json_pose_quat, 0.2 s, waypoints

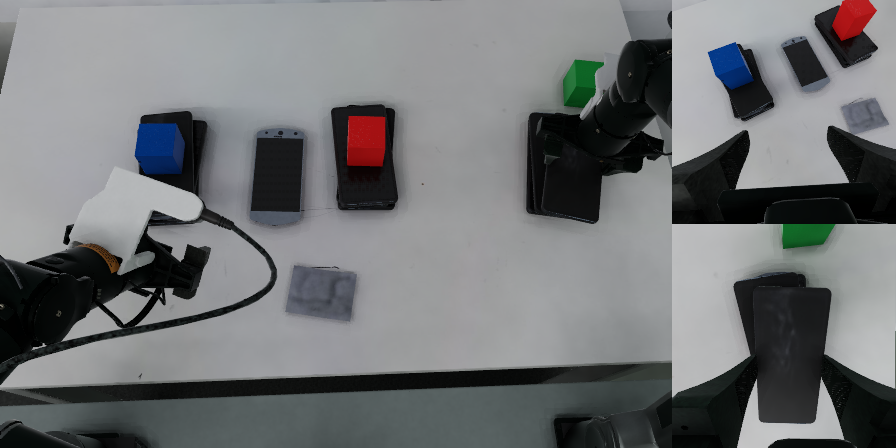R 361 -324 58, 11 -4 -99, -26 -96 1, 73. L 230 196 118, 52 -21 -83, -38 -93 0, 93. Camera -13 11 728, 40 -2 -92, -2 -100 1
{"right": {"position": [0.361, -0.324, 0.058], "rotation": [0.011, 0.989, -0.133, 0.057], "gripper": 0.073}, "left": {"position": [0.230, 0.196, 0.118], "rotation": [0.055, 0.938, -0.184, 0.289], "gripper": 0.093}}

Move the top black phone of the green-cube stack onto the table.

{"right": {"position": [0.333, -0.338, 0.062], "rotation": [0.011, 0.985, -0.159, 0.062], "gripper": 0.068}, "left": {"gripper": 0.094}}
